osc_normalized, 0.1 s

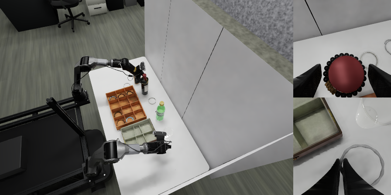R 434 -317 91, 15 32 -94, 90 -43 0, 4. L 515 181 192, 57 -14 -81, -23 -97 0, 71. Camera 246 -579 1133, 20 52 -83, 93 -36 0

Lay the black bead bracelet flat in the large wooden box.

[-0.030, 0.069, 0.008, -0.001, 0.000, -0.043, 1.00, 0.000, 0.000, 0.000, 0.000, 0.000, 0.000, -0.25]
